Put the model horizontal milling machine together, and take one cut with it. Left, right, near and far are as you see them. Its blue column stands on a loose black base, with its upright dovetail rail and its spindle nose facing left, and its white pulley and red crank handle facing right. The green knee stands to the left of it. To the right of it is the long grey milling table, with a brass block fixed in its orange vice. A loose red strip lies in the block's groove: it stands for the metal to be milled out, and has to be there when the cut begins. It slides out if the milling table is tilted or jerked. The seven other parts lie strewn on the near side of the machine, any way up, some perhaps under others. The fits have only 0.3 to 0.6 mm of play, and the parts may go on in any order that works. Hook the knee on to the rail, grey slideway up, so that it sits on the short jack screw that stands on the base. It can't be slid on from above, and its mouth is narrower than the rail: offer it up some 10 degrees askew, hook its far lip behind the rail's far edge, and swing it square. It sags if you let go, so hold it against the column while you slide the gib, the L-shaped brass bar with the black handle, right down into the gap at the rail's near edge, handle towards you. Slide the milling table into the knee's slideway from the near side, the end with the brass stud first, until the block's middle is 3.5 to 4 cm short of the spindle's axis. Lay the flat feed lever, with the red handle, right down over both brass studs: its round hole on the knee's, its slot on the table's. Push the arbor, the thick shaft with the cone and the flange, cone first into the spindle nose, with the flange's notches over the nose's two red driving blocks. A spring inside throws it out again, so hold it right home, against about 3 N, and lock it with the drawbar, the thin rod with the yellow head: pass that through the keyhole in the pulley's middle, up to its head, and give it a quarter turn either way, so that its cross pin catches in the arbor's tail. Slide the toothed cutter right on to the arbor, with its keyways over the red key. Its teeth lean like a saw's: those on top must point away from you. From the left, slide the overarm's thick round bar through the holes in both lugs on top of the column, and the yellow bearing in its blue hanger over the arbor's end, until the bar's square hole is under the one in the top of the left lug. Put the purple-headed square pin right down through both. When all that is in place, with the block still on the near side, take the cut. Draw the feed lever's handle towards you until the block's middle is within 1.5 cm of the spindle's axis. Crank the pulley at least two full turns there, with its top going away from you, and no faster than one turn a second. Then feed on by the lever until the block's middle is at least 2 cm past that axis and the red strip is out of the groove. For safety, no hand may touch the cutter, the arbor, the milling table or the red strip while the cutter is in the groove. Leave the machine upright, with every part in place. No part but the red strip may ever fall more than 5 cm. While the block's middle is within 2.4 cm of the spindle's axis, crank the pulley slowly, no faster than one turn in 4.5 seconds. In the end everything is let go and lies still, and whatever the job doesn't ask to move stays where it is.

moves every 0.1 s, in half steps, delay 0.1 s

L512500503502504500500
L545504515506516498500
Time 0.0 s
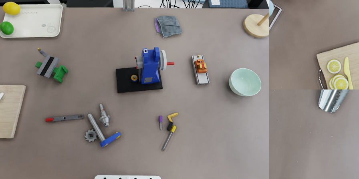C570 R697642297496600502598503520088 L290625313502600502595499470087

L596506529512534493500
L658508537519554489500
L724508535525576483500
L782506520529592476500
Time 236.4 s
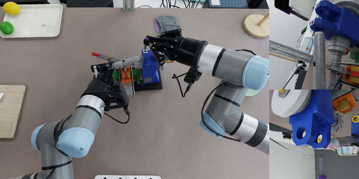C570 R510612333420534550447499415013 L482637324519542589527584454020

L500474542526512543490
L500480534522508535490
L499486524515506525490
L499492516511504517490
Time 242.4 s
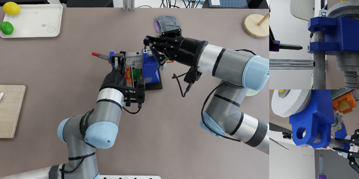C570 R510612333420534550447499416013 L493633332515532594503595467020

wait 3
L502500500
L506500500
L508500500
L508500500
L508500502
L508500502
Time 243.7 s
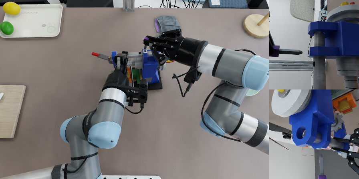C570 R510612333420534550447499416013 L495632332515532594503594467020

L506500502
L508500502
L508500502
L508500502
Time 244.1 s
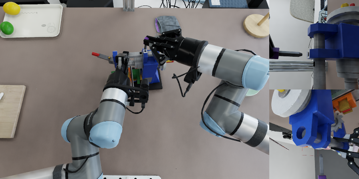C570 R510612333420534550447499416013 L496632332515532594503594467020

L504500500
hold
hold
hold
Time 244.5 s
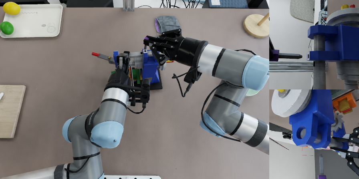C570 R510612333420534550447499416013 L496632332515532594503594467020

L504500500
L506500502
L508500502
L508500502
L508500502
L508500502
L508500502
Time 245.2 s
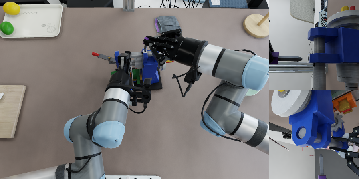C570 R510612333420534550447499416013 L497632332515532594503594467020

L508500502
L506500502
L506500502
L506500502
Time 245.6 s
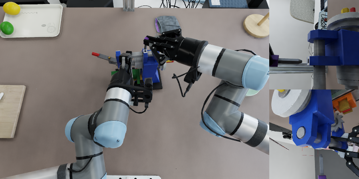C570 R510612333420534550447499416013 L498632333515532594503594467020

L506500502
L506500502
L506500502
hold
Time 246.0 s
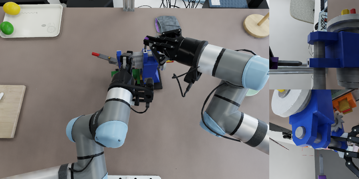C570 R510612333420534550447499416013 L499632333515532594503594467020

hold
hold
hold
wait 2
L498500500498500500514
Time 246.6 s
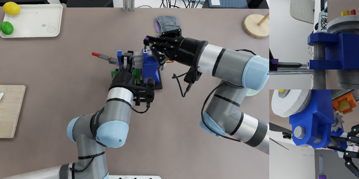C570 R510612333420534550447499416013 L500632333515532594503594467020

L498500500498500500512
L498500500498500500512
L498500500500500500512
L498500500500500500511
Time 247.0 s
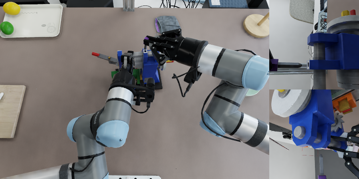C570 R510612333420534550447499416013 L500633333515532593503594467027

hold
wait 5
L500498494498500500500
L497494476492504500500
L491486450482508501500
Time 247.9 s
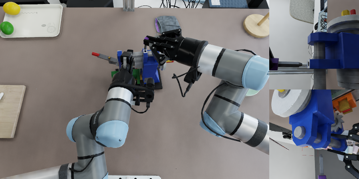C570 R510612333420534550447499416013 L499632333515532593503594467032

L482478421472512500500
L472468393462516498500
L459460374456518498500
L451454369456518498500
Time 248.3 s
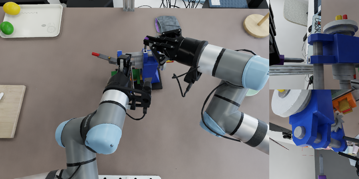C570 R510612333420534550447499416013 L497629325519541589502591458032

L447456375458516500500
L454462398468512500500
L466476430478508499500
L480486457486504501500
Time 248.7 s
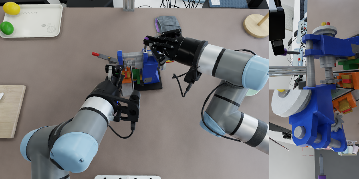C570 R510612333420534550447499416013 L492624311525555580499582443032

L489494477492502500500
L495498486
L500502492
L500502494
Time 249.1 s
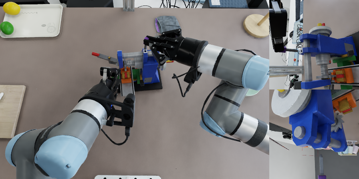C570 R510612333420534550447499416013 L490622307526558577498580440032

L502502496
hold
hold
hold
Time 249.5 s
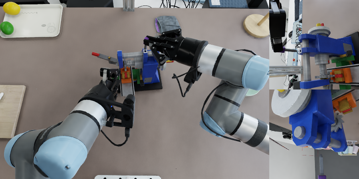C570 R510612333420534550447499416013 L490623306526559576498580439032

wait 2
L498502504498502500500
L493510510492504500500
L483518517482508499500
L469524524472512500500
L457528526464514500500
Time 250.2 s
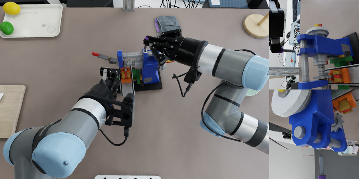C570 R510612333420534550447499416013 L489624307527562574497577437032

L451524523458516498500
L449518517458516498500
L453512511462516498500
L460506506470512498500
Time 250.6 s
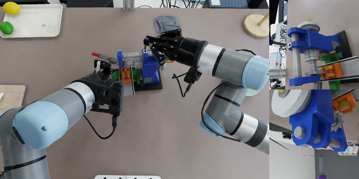C570 R510612333420534550447499416013 L484627310532573561493566425032

L472502504480508499500
L482500503488506499500
L488498503494502500500
L492498502
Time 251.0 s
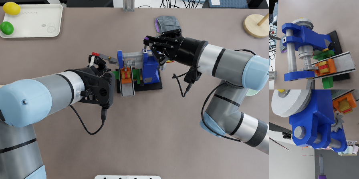C570 R510612333420534550447499416013 L481628310535578552490558419032

L494498502
L496498502
L496498502
hold
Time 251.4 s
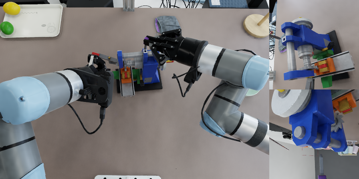C570 R510612333420534550447499416013 L480628310535579551489557419032

hold
L500506504498502500500
L501522512494504502500
L503548526488508505500
L502574544480510507500
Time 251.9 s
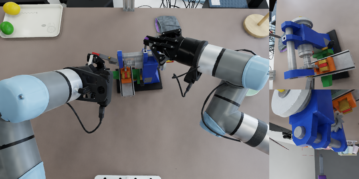C570 R510612333420534550447499416013 L480628311534579550489557418032

L499596562470514510500
L492610579463516510500
L481616593454520509500
L468610604450520507500
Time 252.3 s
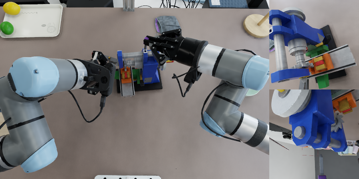C570 R510612333420534550447499416013 L479639317534586540482547413032

L454598611446520503500
L442576613446520499500
L432552614446518495500
L426528608447516491500
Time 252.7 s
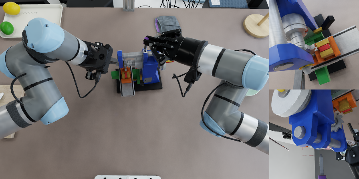C570 R510612333420534550447499416013 L474652330534593517474527407032

L426506600451514489500
L431490586457510486500
L440480571465508486500
L455478553475506489500
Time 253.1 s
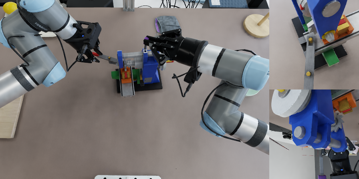C570 R510612333420534550447499416013 L466654342538592496469508405032

L470484534486504493500
L483490519492502494500
L493494510
L498496504
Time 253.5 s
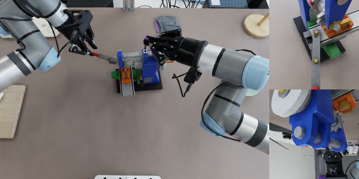C570 R510612333420534550447499416013 L461652347541590488468502405032

hold
hold
hold
hold
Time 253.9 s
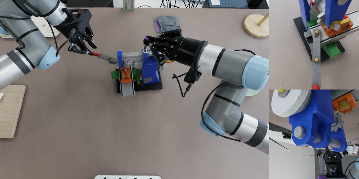C570 R510612333420534550447499416013 L461652347542590487468501405032

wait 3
R496496502500504500490
R492482504500518500490
R490464507498536500490
R494446502498550500490
R502436500500556500490
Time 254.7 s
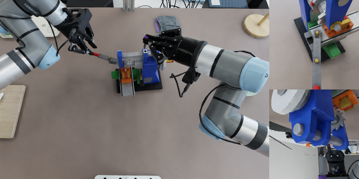C570 R510610334424534555441498419013 L461652347542590487468501405032

R510442495500550498490
R512456495502536498490
R510472495500522500490
R506486496500512500490
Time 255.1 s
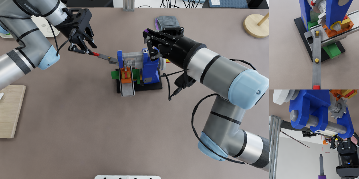C570 R510603334436534569426499433013 L461652347542590487468501405032

R504494498
hold
hold
hold
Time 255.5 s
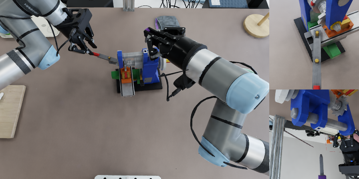C570 R510602334439534572424498436013 L461652347542590487468501405032

R500506502498504500490
R498518508494516500490
R497536516490532499490
R497550520488550499490
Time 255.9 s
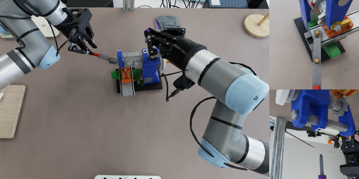C570 R511603334441535573422498438013 L461652347542590487468501405032

R499558518490564499490
R503556510494572498490
R504548500500574496490
R503532488508568496490
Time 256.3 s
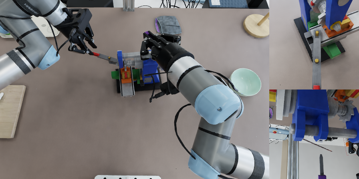C570 R511610336460539583409496459013 L461652347542590487468501405032

R501516480512558495490
R499504480514542497490
R497498484510526497490
R495498490506514498490
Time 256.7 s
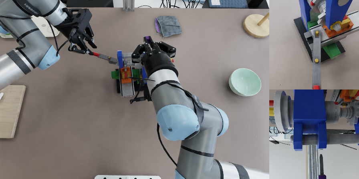C570 R511613334483537592401498483013 L461652347542590487468501405032

R496498494504508500490
hold
hold
hold
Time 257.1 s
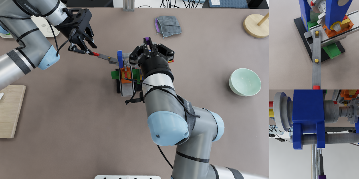C570 R511612333488535593401499488013 L461652347542590487468501405032

hold
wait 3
R502504500
R502512502
R502514502
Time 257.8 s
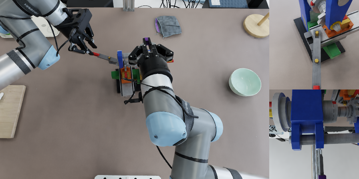C570 R511612333488534593401499488013 L461652347542590487468501405032

R502514502
R502510500
R502508500
R502504500
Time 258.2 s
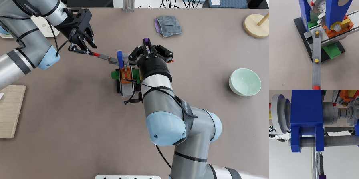C570 R511614334488534593401499488013 L461652347542590487468501405032

R502504500
hold
hold
hold
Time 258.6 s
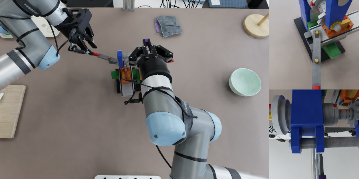C570 R511614334488534593401499488013 L461652347542590487468501405032

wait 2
R500500500502498498490
R500502500
R500504500
R500506500
R502506500
R502508500
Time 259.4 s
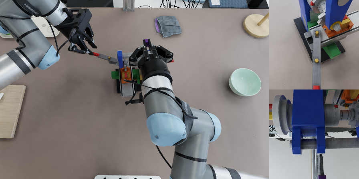C570 R511615333488534593401500487013 L461652347542590487468501405032

R502508500
R500508500
R500506500
hold
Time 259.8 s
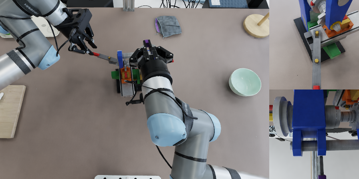C570 R511616333488534593401500487013 L461652347542590487468501405032

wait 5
R500504500
R500506500
R500506500
R500508500
R500508500
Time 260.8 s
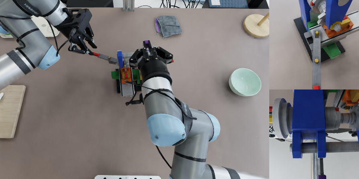C570 R511616333488534593401500487013 L461652347542590487468501405032

R500508500
R500508500502500498490
R500508500
R500508500
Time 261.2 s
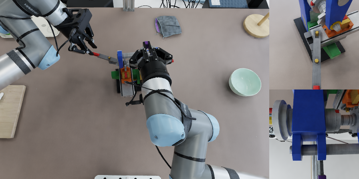C570 R511617333488534593401500487013 L461652347542590487468501405032

R500506500
hold
hold
hold
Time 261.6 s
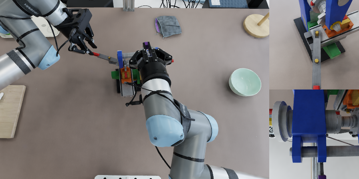C570 R511618333488533594401501487013 L461652347542590487468501405032

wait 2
R500504500
R500508500
R500510500
R500512500
R500512500
R500512500
R500510500
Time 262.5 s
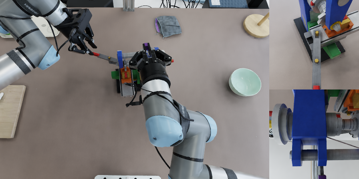C570 R511620333488533594401501487013 L461652347542590487468501405032

R500510500
R500508500
R500508500
R500508500
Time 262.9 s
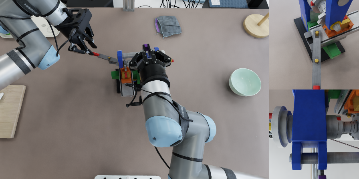C570 R511621333488533594401501487013 L461652347542590487468501405032

R500508500
R500508500
R500508500
R500506500
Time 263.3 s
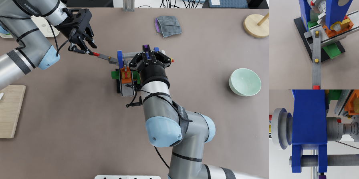C570 R511622333488533594401501487013 L461652347542590487468501405032

R500506500
R500506500
R500508500
R500506500
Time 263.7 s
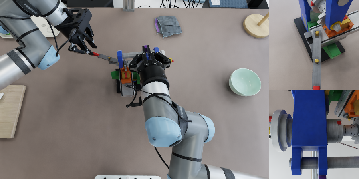C570 R511623333488533594401501487013 L461652347542590487468501405032

R500504500
hold
hold
hold
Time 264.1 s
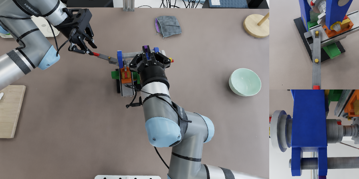C570 R511623334488533594401501487013 L461652347542590487468501405032

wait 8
R500502500498500502516
R500500500498500502516
R500500500498500502516
R500500500498500500516
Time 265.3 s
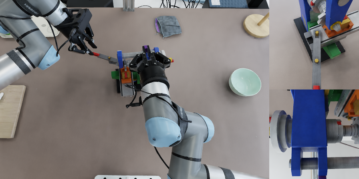C570 R511624333488533594401501487016 L461652347542590487468501405032

R500496502500500500508
R500496502
R500496502
hold
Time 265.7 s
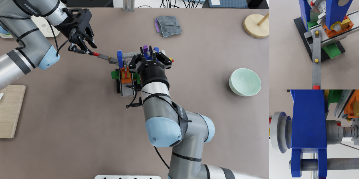C570 R511624333488533593401501487029 L461652347542590487468501405032

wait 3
R502512468
R511534411
R515544379
R516542393
R512530421
R507518454
